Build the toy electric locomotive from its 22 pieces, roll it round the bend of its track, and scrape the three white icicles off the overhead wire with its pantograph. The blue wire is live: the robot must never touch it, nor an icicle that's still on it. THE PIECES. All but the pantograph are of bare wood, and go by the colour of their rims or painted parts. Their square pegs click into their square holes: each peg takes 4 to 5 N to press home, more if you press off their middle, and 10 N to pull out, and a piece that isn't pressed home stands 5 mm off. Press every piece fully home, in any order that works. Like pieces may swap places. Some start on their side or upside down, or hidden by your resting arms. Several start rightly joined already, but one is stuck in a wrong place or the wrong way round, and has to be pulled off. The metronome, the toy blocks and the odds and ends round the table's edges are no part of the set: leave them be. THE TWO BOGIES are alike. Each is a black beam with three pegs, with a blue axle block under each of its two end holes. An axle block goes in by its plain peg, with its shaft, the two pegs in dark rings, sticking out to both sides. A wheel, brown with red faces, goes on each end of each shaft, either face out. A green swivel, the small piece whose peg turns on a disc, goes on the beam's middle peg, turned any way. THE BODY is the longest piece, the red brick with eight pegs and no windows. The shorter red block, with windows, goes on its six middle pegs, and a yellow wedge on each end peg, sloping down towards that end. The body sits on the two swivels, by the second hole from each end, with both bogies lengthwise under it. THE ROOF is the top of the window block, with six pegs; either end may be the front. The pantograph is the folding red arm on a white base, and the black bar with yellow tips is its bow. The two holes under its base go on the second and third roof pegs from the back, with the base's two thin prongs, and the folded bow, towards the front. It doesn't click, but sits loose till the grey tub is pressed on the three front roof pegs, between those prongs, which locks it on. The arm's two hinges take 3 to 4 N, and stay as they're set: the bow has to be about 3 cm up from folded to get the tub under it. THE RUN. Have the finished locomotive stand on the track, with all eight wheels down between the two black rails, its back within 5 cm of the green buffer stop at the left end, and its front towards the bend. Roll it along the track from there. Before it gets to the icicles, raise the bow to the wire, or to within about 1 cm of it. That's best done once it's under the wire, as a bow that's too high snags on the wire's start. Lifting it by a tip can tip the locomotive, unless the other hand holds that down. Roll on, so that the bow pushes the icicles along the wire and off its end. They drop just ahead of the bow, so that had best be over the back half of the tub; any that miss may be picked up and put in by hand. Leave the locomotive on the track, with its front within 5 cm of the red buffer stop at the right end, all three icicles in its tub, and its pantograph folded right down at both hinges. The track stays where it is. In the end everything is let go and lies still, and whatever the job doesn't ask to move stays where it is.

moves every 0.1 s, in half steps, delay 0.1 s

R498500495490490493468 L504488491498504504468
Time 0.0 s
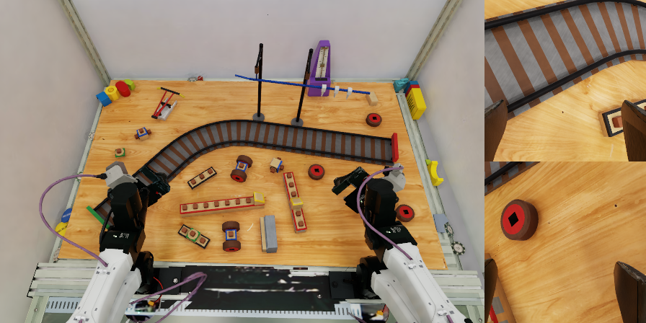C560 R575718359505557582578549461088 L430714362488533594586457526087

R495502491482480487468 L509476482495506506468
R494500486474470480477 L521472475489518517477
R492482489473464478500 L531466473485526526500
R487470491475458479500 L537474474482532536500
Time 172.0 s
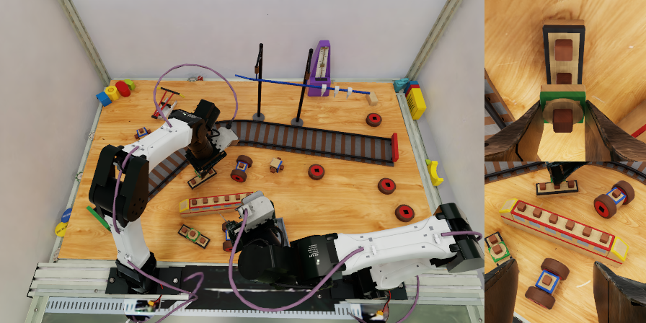C560 R493677321459534585589496545056 L465727372518598513555501417030

L499514502494500504490
L499512502494500504490
L499512502494500504490
L499512502494500504490
L499514502494500504490
L499514502494500504490
L499512502
L500508500
L499506502
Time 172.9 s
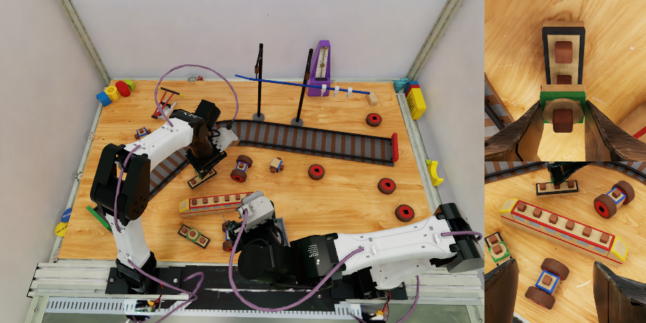C560 R493677321459534585589496545056 L465727372517598512555500417030

L499508502
L499508502
L499508502
L499508502
L499508502
L499508502
L498504499
hold
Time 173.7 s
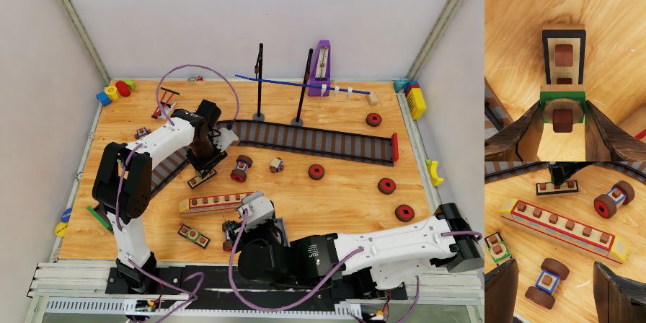C560 R493677321459534585589496545056 L466728372516598510555499417031

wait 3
L499502502
L498508499499500502490
L498512499
L497516496496500503490
L497518496
L497520496496500505490
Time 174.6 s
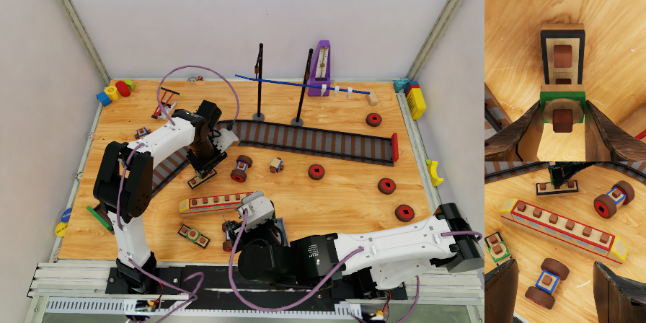C560 R493677321459534585589496545056 L465729372516598509555499417031

L497520496494500504490
L497520496494500504490
L498512499
L499504497499500502490
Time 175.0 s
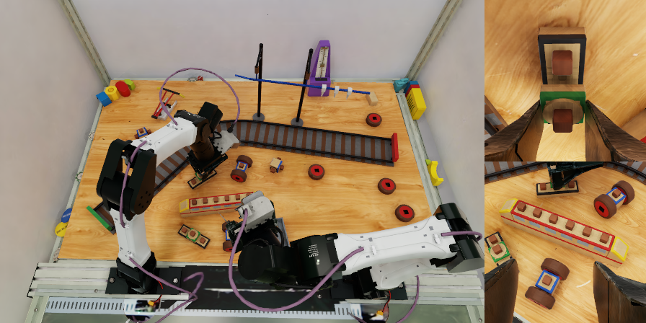C560 R493677321459534585589496545056 L465731372514599506555497417031

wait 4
L500502500503500499490
L500504500
L498514495502500501490
L496522489497500501490
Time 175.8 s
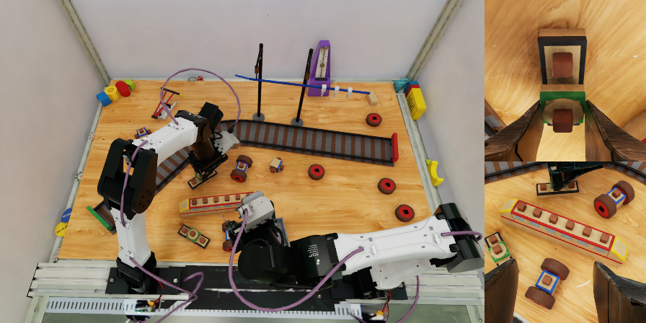C560 R493677321459534585589496545056 L465732372514599506555497417031

L494528486495500502490
L493532483494500504490
L492536480492500503490
L492534480491500505490
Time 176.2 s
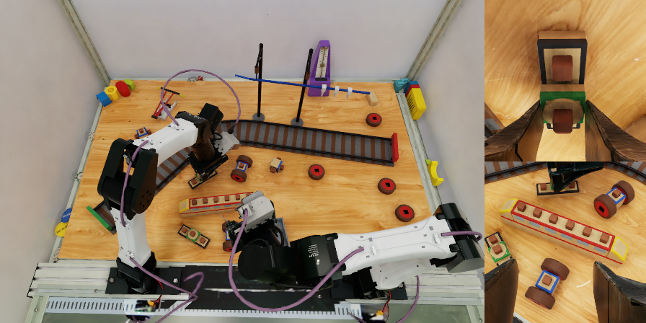C560 R493677321459534585589496545056 L465733372514599507555498417031

L491536478489500504490
L490540475488500505490
L489544472487500505490
L490548471486500506490
L490548471486500506490
L490548471486500506490
L490546471486500506490
L490546471487500505490
L490546471487500505490
L490546471487500505490
L490546471487500505490
L490546471485500504490
L494522486492500503490
L500496500500500500490
L500496500500500500526
L500498500500500500526
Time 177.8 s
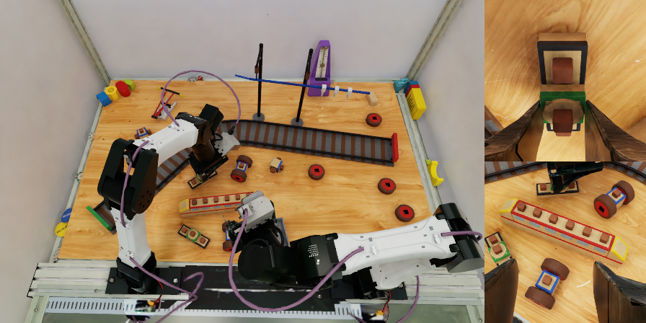C560 R493677321459534585589496545056 L465733372514599507555498416032

L500498500500500500522
hold
hold
hold
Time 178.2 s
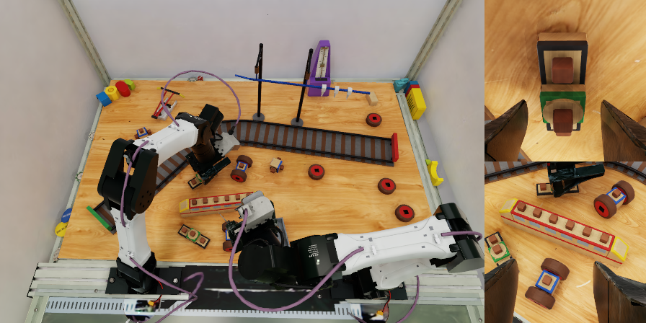C560 R493677321459534585589496545056 L465733372514599507555498416055

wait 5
L501502503508500488500
L501506503517500475500
L501510503524500465500
L502506505532498458500
L508500524539498452500
L513500529540498451500
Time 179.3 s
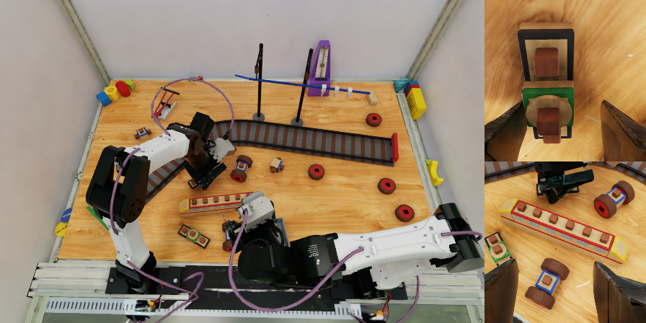C560 R493677321459534585589496545056 L464736368525596513555497416055

L516498530532500462500
L516494530524502474500
L517492529518502482500
L512494517511502487500
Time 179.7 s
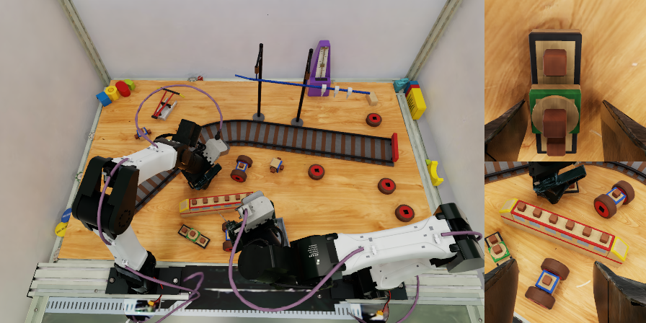C560 R493677321459534585589496545056 L465736370539589524555499417055

L505498509506500492500
L500500504505500494500
L498500504505500494500
L498500504504500493500
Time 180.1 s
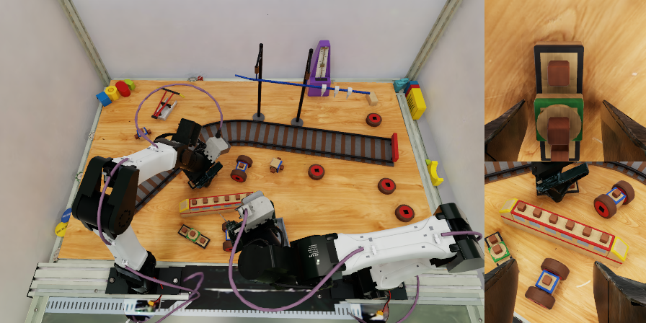C560 R493677321459534585589496545056 L466736371541588526555499416055

L499500502503500495500
L499500502503500495463
L499500502503500495463
L498500504503500495473
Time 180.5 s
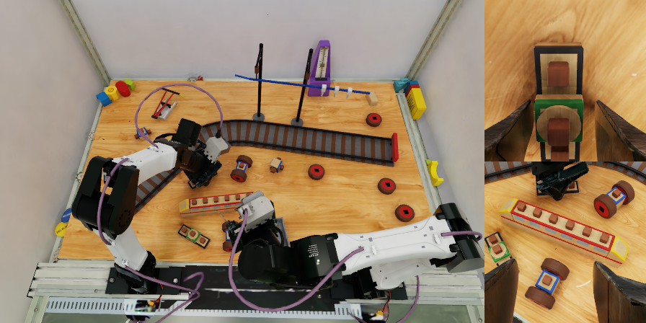C560 R493677321459534585589496545056 L466736371541587526555499416039

L498500504503500495488
L499500502503500495488
L497500501503500495488
L496500503503498495490
L496500503503498495490
L497500501503498495490
L497500501503498495490
L496500503503498495490
L496500503503498495490
L496500503503498495490
L496500503503498495490
L497500501503498495490
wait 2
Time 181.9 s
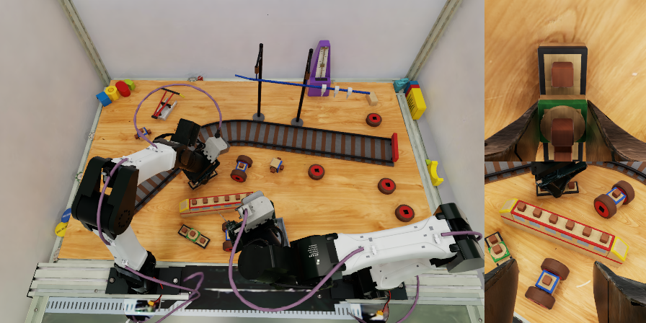C560 R493677321459534585589496545056 L466736371542587526555499416031

hold
hold
hold
L499486502
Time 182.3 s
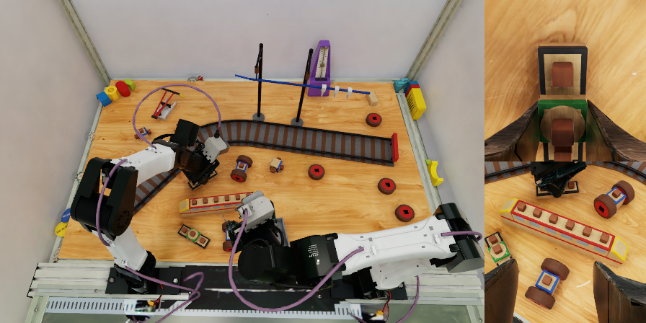C560 R493677321459534585589496545056 L466736371543586527555499416031

L499472502
L495448506500496500490
L488426510500492500490
L468416529499478502490
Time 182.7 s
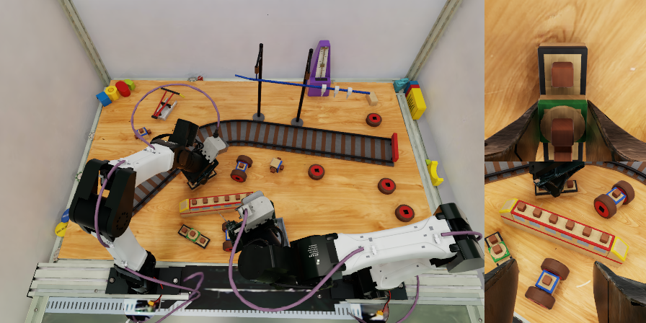C560 R493677321459534585589496545056 L465734371543586527555499417031

L449420540498464504490
L454450526494466504490
L446468525490460506490
L443474525490456506490
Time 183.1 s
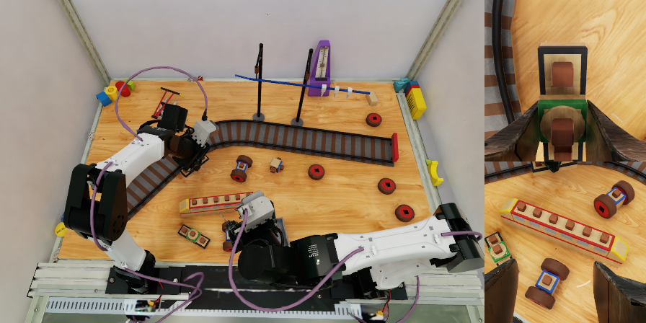C560 R493677321459534585589496545056 L460724378540585534565499424031

L431470540493446505490
L421470552495440506490
L420480550493440505490
L423488549490440506490
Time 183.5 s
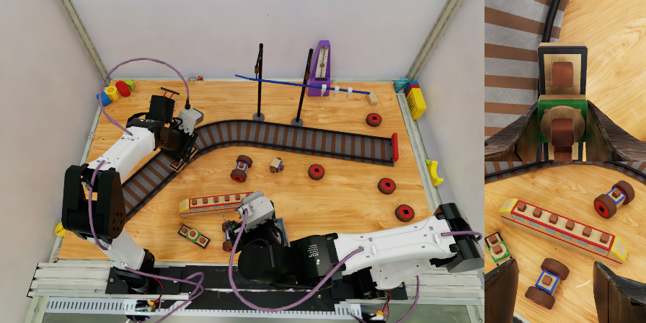C560 R493677321459534585589496545056 L451719384531586541581499441031

L423490547490440506490
L423490547491438505490
L423486549494438504490
L421486548494438504490
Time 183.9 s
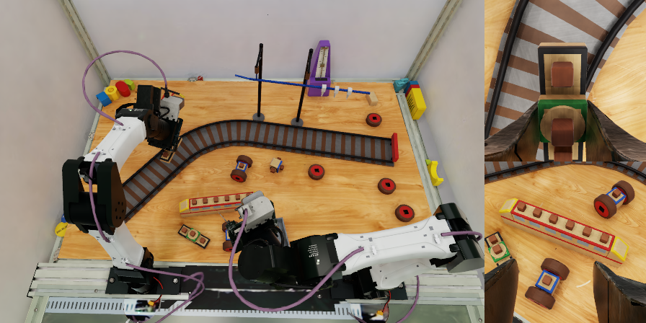C560 R493677321459534585589496545056 L441717392519586546593498465031

L421486548496438505490
L421488548496438505490
L422490546496438505490
L422490546496438503490
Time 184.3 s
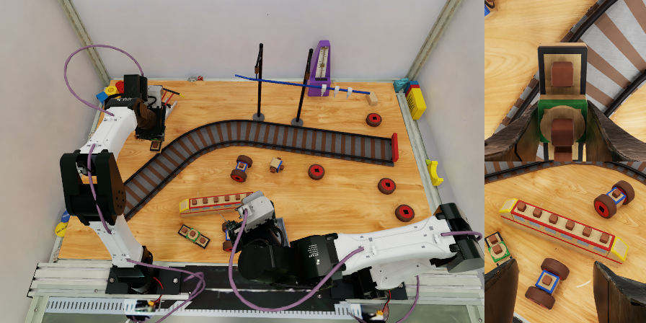C560 R493677321459534585589496545056 L430714400506586550600498491031

L420494545498436504490
L422498542498438504490
L441502529498452504490
L451516523498460504490
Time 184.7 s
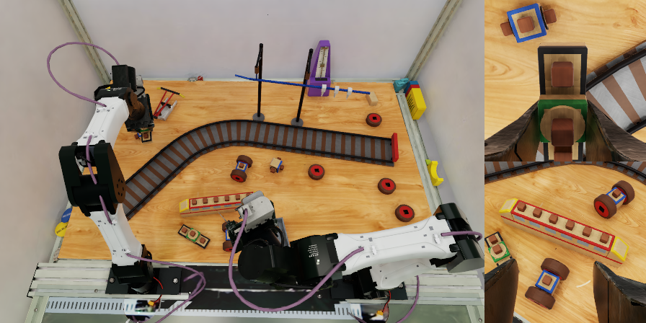C560 R493677321459534585589496545056 L420712408494586551598497517031

L460524518498466504490
L463528522500468504490
L463524524499472506490
L472520522503478508490
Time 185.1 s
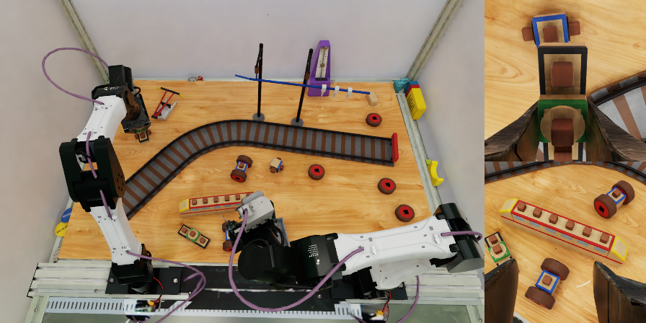C560 R493677321459534585589496545056 L415716410488587549595496531031

L480516519504484506490
L483514516504488506490
L486522511501490507490
L487530505499492506490
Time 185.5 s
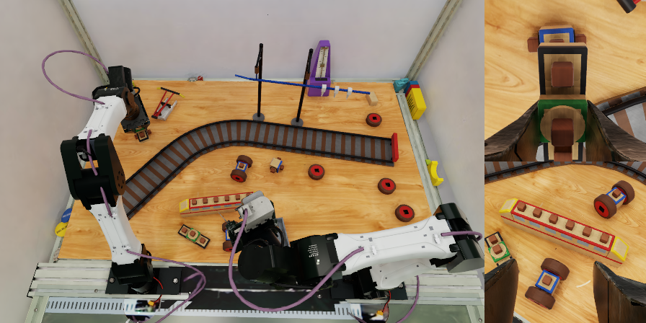C560 R493677321459534585589496545056 L414717412486586550594496535031

L488536501496492507490
L488530501496492507490
L487522505497492505490
L488518505499492506490
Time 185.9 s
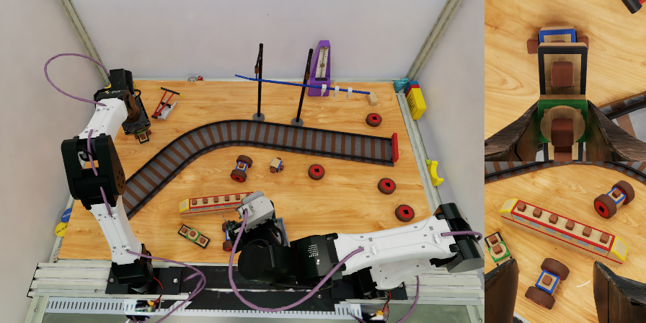C560 R493677321459534585589496545056 L414719412485585550593496535031

L489518504497492505490
L488518501497492505490
L488516501496494507490
L488516501496494507490
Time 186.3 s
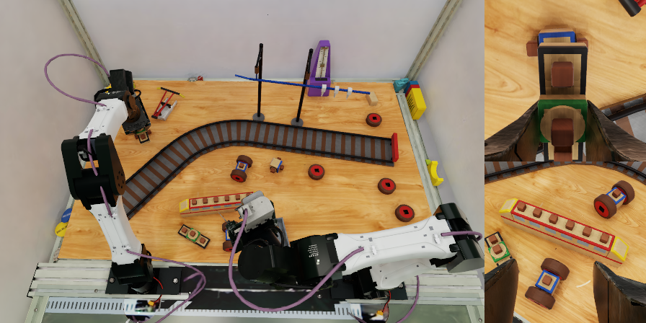C560 R493677321459534585589496545056 L414719412485585550593495536031

L488516501495494506490
L488516501496494507490
L488516501495494506490
L488516501495494506490
L488516501495494506490
L488514501495494506490
L488514501496494507490
L490512502497494505490
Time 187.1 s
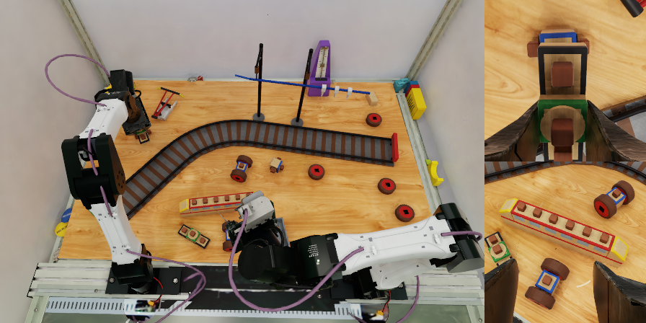C560 R493677321459534585589496545056 L413720412484585550593496536031

L492506503498494504490
L492504503498494504490
L492504503498494504490
L492504503498496504490
L492504503498496504490
L492504503498496504490
L492504503498496504490
L492504503498496504490
L492504503498496504490
L494500504
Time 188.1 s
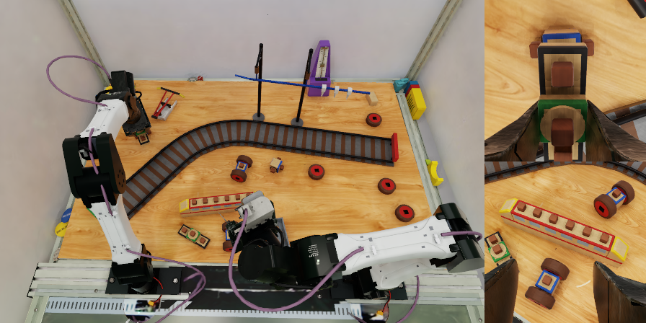C560 R493677321459534585589496545056 L413722412483586548593497537031

L496494503
L498492504
L498490504
L498492504
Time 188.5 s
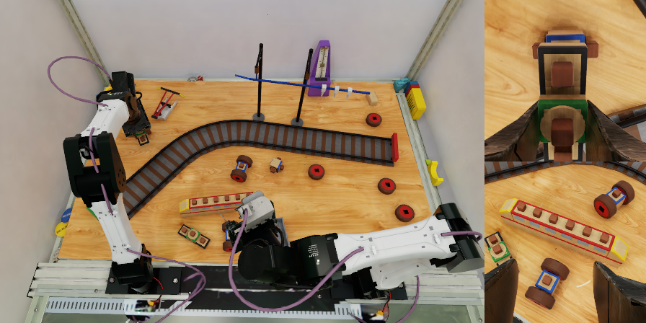C560 R493677321459534585589496545056 L412723412482586548593498538031

L500496504
L502500505499496502490
L504504506
L505510507497496501490
L505506504
L505500504
L504494502
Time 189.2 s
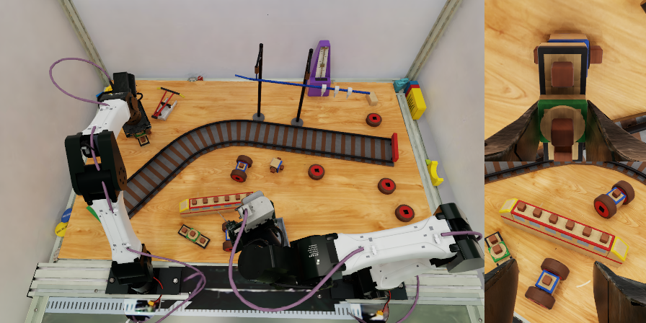C560 R493677321459534585589496545056 L412725412481587546592499540031

L505492503
L505492503
L505492503
L504492502
L504492502
L504494502
L504494500
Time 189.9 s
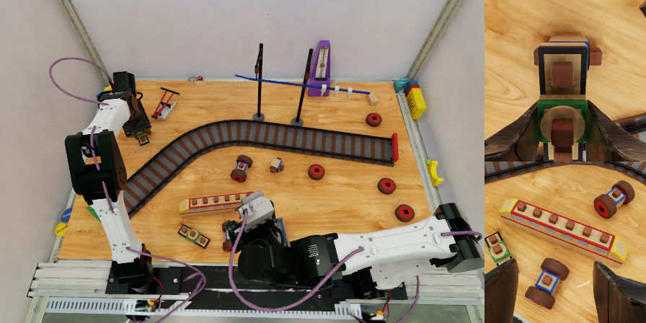C560 R493677321459534585589496545056 L412724413481587546592499540031

L504496500
L504496500
L504496500
L504496500
L504496500
L504496500
L504496500
L504498500
L504498500
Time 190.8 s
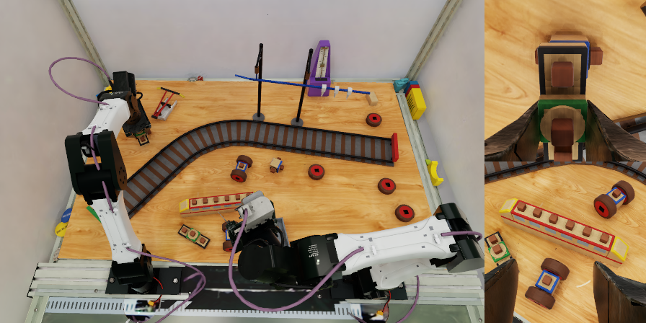C560 R493677321459534585589496545056 L412724412480587546592499540031

L504498500
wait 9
L502498501
L506496501
L506496501
L504496500
hold
hold
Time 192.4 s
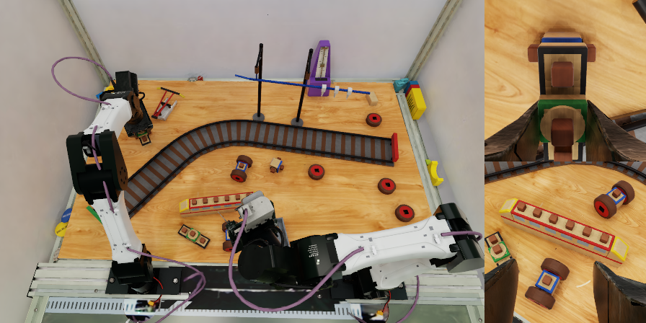C560 R493677321459534585589496545056 L413724413481587546592499540031

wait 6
L499496502
hold
hold
hold
hold
hold
L499502502500502500490
L500506500
L500510500498502499490
L500514500496502500490
L499520497
L499526497494502499490
L500526496494502499490
L499522497
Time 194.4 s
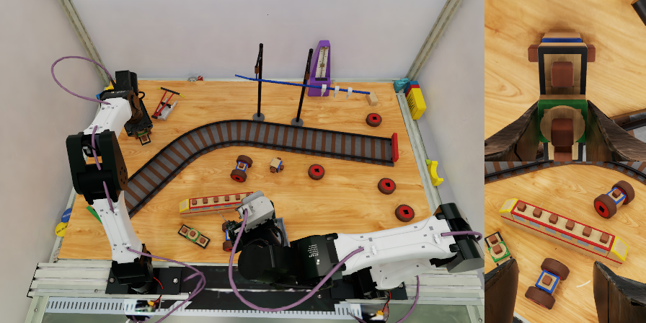C560 R493677321459534585589496545056 L413724413481587546592499540031

L500522496
L500522496
L500524496
L500524496
L499524497
L499524497
L499524497
L499524497
L500524496
L500522496
L500516496
L501510498
L501510498
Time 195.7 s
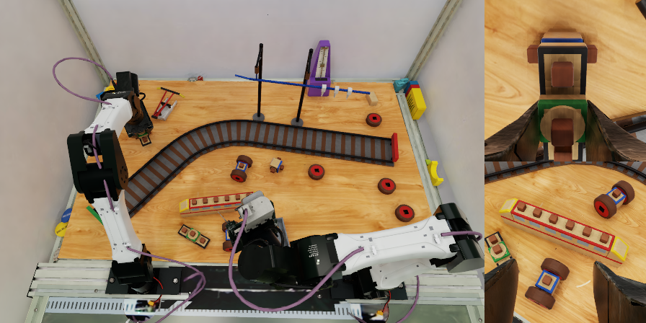C560 R493677321459534585589496545056 L413725413481587545592500540031

L501510498
L501510498
L501510498
L501510498
L499510497
L501510498
L501508498
L503508499
L501504498
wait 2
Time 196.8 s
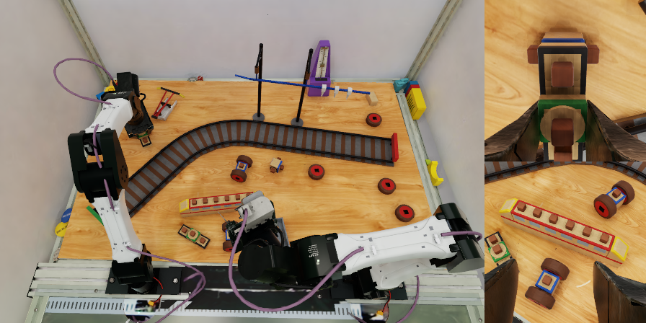C560 R493677321459534585589496545056 L413726412481588544592500540031

L501506498500500500490
L500510500
L502518492496500498490
L503528484492500498490
L505536476488500496490
L507544468484500497490
L509550460482500496490
L510560452478500496490
L511566445474500494490
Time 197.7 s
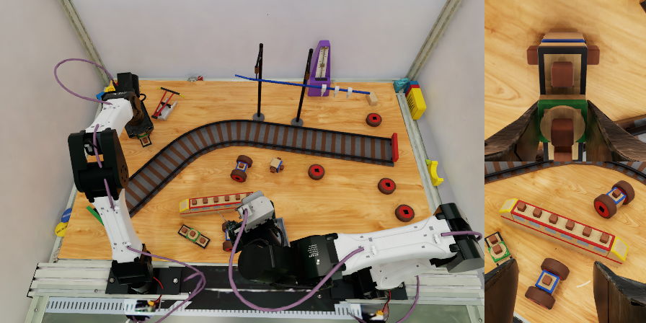C560 R493677321459534585589496545056 L413727412481588544592500540031

L511568441471500495490
L511570436468500493490
L511568436468500493490
L512570435468500493490
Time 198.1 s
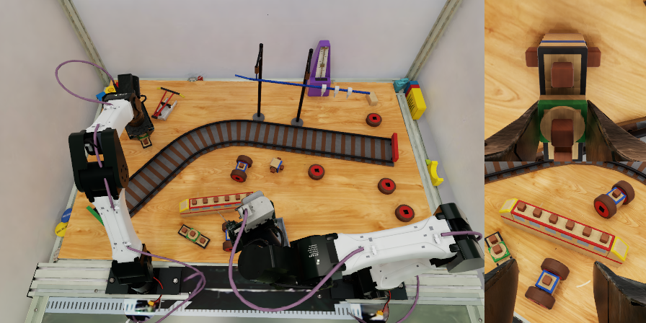C560 R493677321459534585589496545056 L413728412481588543592501540031

L511574432466500492490
L512578430465500494490
L514582427463500493490
L514582427463502493490
L512582426463500493490
L512582426463500493490
L514582427463500493490
L512582426463500493490
L512582426463500493490
L512582426463500493490
L514582427463500493490
L514582427463500493490
R495488493496492503500 L510568438470500494490
R489474486493484505500 L509554451476500495490
R483452476488472510500 L505542462482500496490
R480428468488464516500 L504530473487500498490
R479402465489462522500 L503520479490500497490
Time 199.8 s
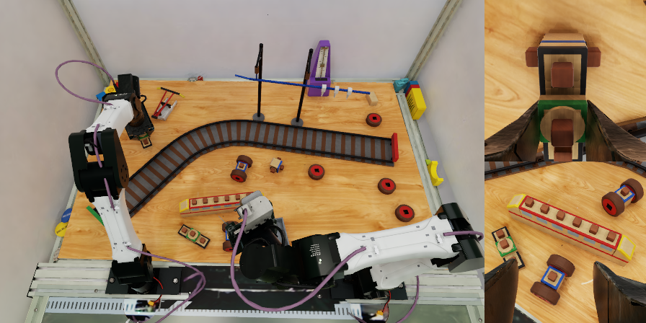C560 R492676320454536581586498550056 L413728412481588543592501540031

R481388466490464524500 L504512488494500499490
R483396471494468522500 L503504495498500499490
R487398476496472518500 L503494495
R494400479498476517500 L503484495
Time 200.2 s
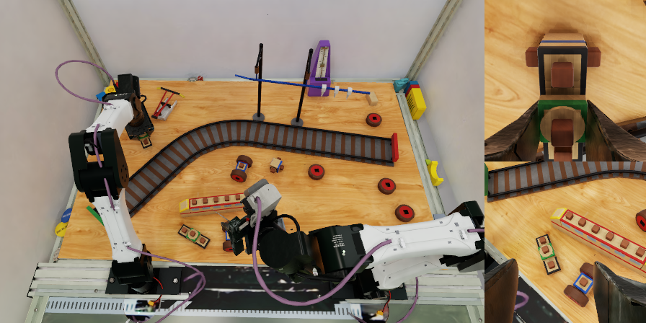C560 R489662315438534571578511562056 L413728412481588543592501540031

R498394481500478518500 L503474495
R512378493501480521500 L502448496
R526368506506480521500 L504428497
R540400536506488510500 L512412486501506498490
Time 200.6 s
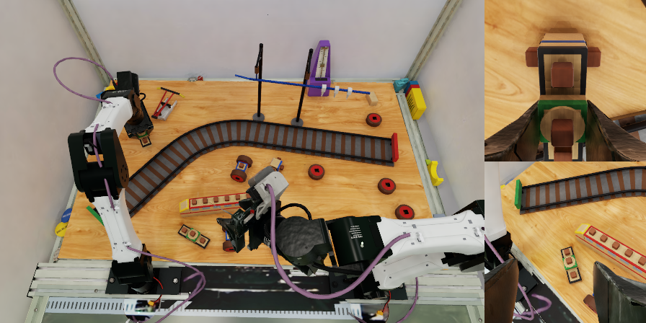C560 R488647313430528565571518568056 L413725412481589542592501540031

R548438557509496500500 L521404475498512499490
R548478566510500489500 L530404461498516499490
R544510564508502479500 L544406451501526498490
R544522560507502477500 L557412443504534497490
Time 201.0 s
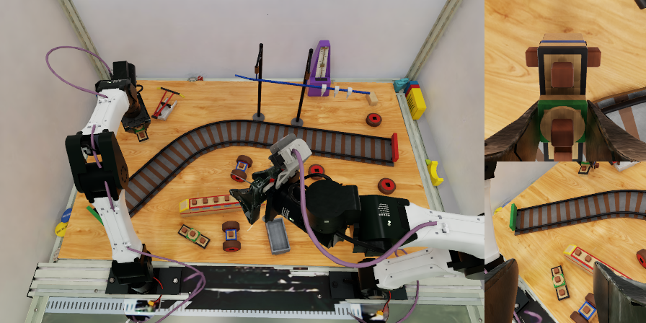C560 R495638324431525568573518566056 L414716410482590541593502537031

R545528558505504476500 L564424438504538497490
R550534556504504478500 L567450432501542498490
R551542554503506477500 L567476428498542499490
R550554552502506474500 L566490430498542499490
